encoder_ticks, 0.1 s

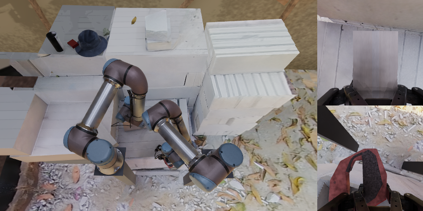R joints 129 8 120 -215 -91 21, 129 -41 41, -1 -4 -100, -33 94 -4, 49. L joints 65 -17 119 -192 -92 55, 434 241 156, -2 -4 -100, 98 18 -3, 74. Camera -199 48 1537, 49 -1 -87, 2 -100 2
3518,2138,3412,-404,1013,2283,49,2785,1851,3406,-134,1000,2674,74

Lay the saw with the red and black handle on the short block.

3518,2132,3421,-406,1013,2283,9,2784,1839,3413,-130,1000,2673,34
